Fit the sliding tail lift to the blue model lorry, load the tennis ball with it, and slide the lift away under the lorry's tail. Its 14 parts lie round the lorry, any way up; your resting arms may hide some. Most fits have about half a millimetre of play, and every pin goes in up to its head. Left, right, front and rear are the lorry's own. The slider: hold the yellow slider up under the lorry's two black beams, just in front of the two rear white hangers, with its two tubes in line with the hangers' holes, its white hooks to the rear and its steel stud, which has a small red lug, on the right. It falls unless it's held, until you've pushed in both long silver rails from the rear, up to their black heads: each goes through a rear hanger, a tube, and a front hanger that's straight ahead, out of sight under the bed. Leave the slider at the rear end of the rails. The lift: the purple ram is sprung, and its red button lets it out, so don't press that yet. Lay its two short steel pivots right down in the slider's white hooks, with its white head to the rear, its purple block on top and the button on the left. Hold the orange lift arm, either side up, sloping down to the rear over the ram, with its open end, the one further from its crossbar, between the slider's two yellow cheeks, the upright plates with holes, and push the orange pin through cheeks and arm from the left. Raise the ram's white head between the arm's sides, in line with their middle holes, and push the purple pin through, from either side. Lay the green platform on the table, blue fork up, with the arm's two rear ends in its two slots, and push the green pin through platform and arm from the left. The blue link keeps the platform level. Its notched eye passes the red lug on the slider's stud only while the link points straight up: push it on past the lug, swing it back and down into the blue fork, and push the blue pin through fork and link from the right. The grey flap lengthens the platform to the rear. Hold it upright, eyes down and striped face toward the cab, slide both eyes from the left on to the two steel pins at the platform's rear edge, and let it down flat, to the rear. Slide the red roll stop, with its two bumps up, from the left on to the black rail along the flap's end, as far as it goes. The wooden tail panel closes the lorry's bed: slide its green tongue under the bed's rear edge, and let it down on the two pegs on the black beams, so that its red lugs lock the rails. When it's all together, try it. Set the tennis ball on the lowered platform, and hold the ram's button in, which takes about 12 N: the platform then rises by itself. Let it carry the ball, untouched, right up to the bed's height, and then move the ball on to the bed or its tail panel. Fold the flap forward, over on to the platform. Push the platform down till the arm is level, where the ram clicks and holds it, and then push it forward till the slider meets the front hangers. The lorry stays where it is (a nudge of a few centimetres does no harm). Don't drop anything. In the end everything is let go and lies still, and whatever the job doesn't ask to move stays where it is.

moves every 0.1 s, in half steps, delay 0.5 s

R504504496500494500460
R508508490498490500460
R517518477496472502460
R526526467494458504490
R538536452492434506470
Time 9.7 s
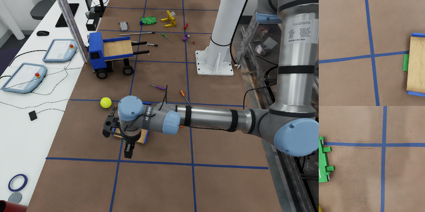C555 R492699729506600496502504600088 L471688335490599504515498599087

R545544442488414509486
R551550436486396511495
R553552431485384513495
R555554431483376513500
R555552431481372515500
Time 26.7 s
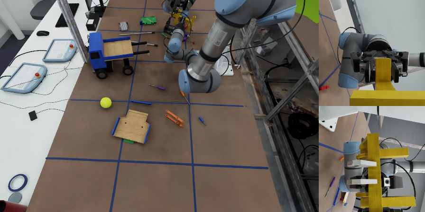C555 R531672575501510400522403491041 L543675570523500597526404494021

R433546523537568390500 L452574454443476447490
R429548519535574392500 L448580448435470441490
R427550517533580396500 L445582447433466435490
R425554514531584398500 L445580445431460435490
R422556512529588403500 L447580444431456435490
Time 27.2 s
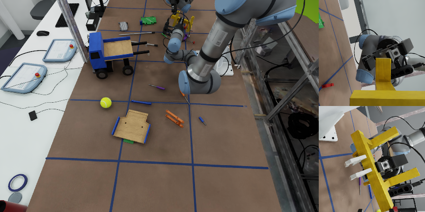C555 R526675583489531406471408473041 L540678568521505598520402501021

R418556508528592407500 L449578444431452435490
R416556506528596411500 L449576444431448437490
R414558506526600413500 L451574446433444439490
R414558504526602417500 L453572446433440441490
R412560504526606421500 L453570446435436443490
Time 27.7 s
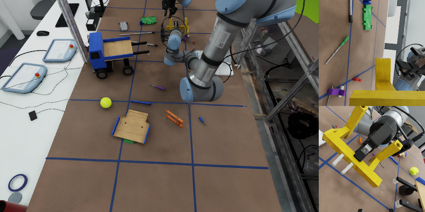C555 R515683586480557420418445481041 L533689561512532594488407533021

R412562502526608425500 L456570448435434447490
R408564502527612429500 L456568448436430449490
R406566502527614433500 L456566450436428453490
R404566503527618439500 L456564452438426457490
R402566501527618443500 L456564452438424459490
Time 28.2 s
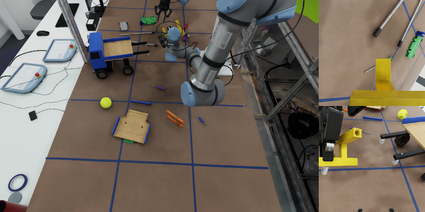C555 R502693587477578441403489523041 L525700554503561579448433554021

R400566501530620447500 L458566454438422463490
R398568503530620451500 L458566456438420467490
R402564503530614457500 L458568458437418471490
R406562504528608463500 L456570460437418475490
R418554504527594469500 L458568464439420479490
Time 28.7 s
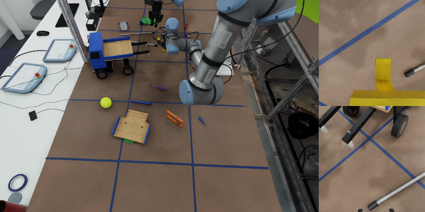C555 R489703587482592466434514573041 L518711547498584555416469545021

R428546503523580477500 L460566468443424483490
R442534503517560483500 L463562476455440488490
R456524502513544487500 L465560482466456492490
R470514501508528494500 L469552485478472497490
R480506501506516496500 L473544489488484499490
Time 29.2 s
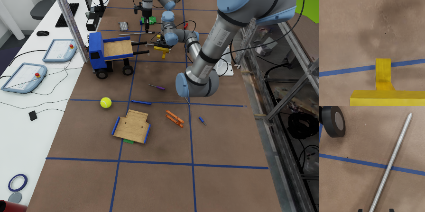C555 R474714588493599489491511599041 L512721540498597524401495512021

R488502499502510498500 L482532493494492500490
R492498498 L488520497
R496498498 L494512498
R496496498 L496506500
R498496498
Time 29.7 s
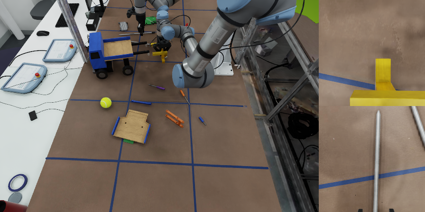C555 R466720589501600499522501597041 L506730537500600502401501483021

R498498498
hold
hold
hold
L494498498500498496490
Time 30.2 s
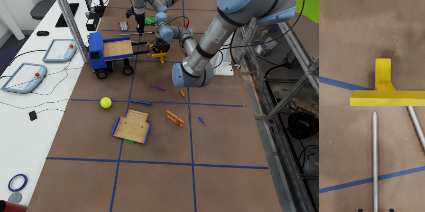C555 R465720589501600499526500597041 L504734536500600500402500481021

L488496495502498494490
L478496493502498494490
L468496492
L455498490
L445498489
L429500485
L413500482
L399500481
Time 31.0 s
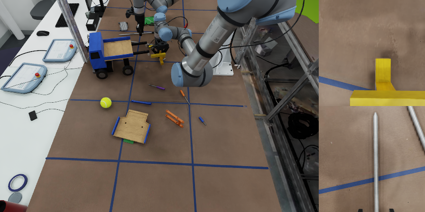C555 R465720589501600499526500597041 L503734536502600500402502480021

L391500477
L391500477
L393498479
L407498480
L421498484
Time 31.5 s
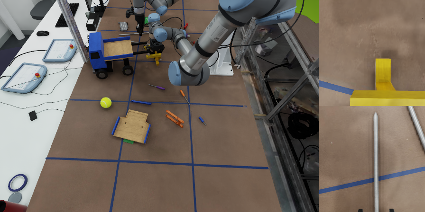C555 R465720589501600499526500597041 L493733534502600500402502480021

L433500487
L443500489
L453498490
L460496492
L472490495
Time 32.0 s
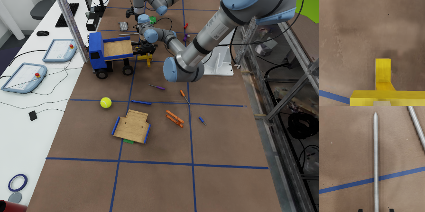C555 R465720589501600499526500597041 L477733531503600500402503480021

L482484497
L490472498
L496464500500502502490
L506462502
L512466503
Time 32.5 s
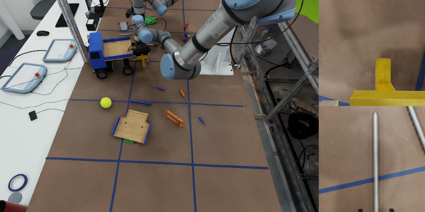C555 R465720589501600499526500597041 L469733529503600500402503480021

L514472503
L516480503
L514488503
L512494499
L510500500
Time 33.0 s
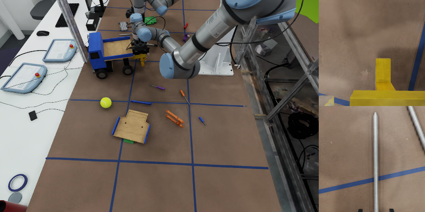C555 R465720589501600499526500597041 L468730529502600500402502480021

L508502500
L508504502
L508504502
L508504502
L508504502
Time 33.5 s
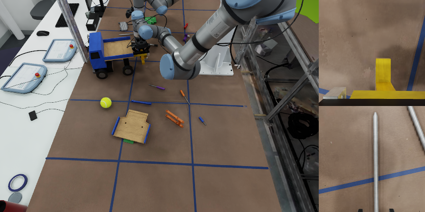C555 R465720589501600499526500597041 L469726529501600501402501480021

L506504500
hold
hold
hold
hold
hold
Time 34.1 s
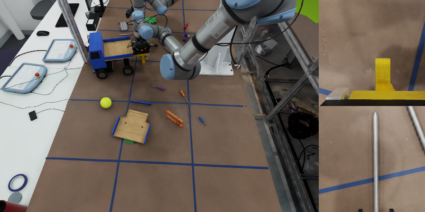C555 R465720589501600499526500597041 L470727529501600500402502481021

R496508500500500500490
R490516502500500498490
R476540507500500494490
R462562510498500490490
R455582512495500488500
R449598514495500486500
R463598512495500488500
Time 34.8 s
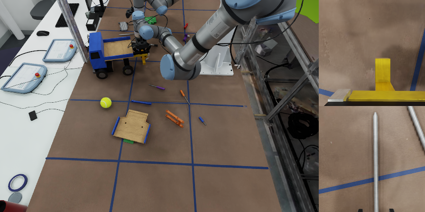C555 R465720589501600499526500597041 L470727529502600500402502481021

R474594507498500490500
R486576505498500494500
R494560500
R500540498
R502524498
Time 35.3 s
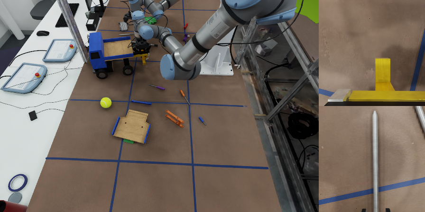C555 R460730590506600498526500597031 L470727529502600500402502481021

R502512498
R502506496
R500504496
hold
hold
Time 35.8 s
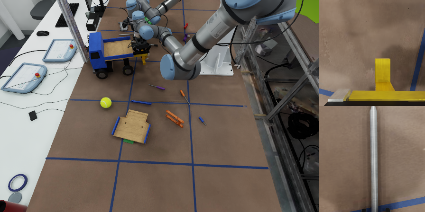C555 R458741591509600497526500597031 L470727529502600500402502481021

hold
R500500500500500500469
R500498500500500500469
R500498500500500500469
hold
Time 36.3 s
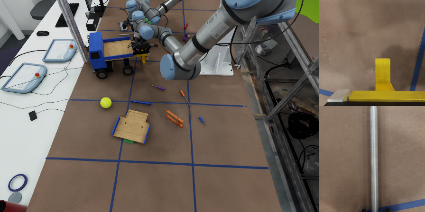C555 R458742591510599497526500597031 L470727529502600500402502481021

R500498500500500500484
R500498500500500500490
R500498500500500500490
R500500502500500500490
hold
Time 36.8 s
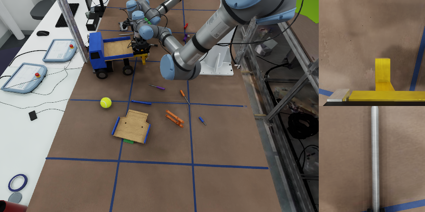C555 R458742591510599497526500597013 L470727529502600500402502481021

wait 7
R500490500
R500480500
R500456500
R502436498498498500490
R522422489490494504490
R543416482482488507490
R584416466472482509490
R620418452465478512490
R653426437459476512490
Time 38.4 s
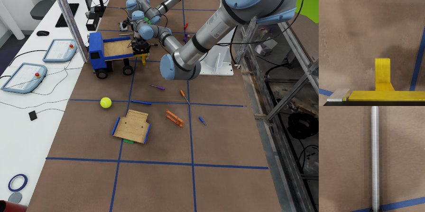C555 R458740591510599497526500597010 L470727529502600500402502481021

R683434425455474512490
R698442417453474512490
R708448412452474510490
R712452410450474508490
R714456408450474506490
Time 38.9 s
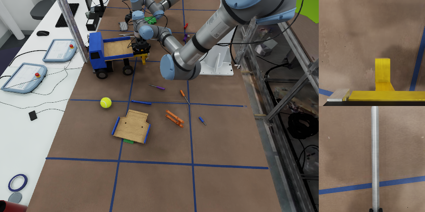C555 R466728588506599487519511597010 L470727529502600500402502481021

R704462408450474504490
R692466411450474504490
R668470416452474502490
R646474421452476502490
R605478429454478500490
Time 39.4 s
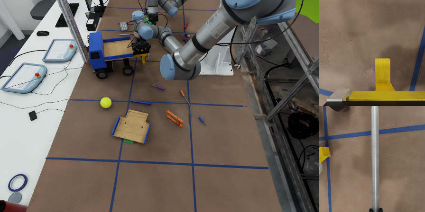C555 R494720576504593465505535593010 L470727529502600500402502481021

R571482437456478500490
R524490453468484500490
R488494463476488499490
R471496473486492499490
R463496482492496500490
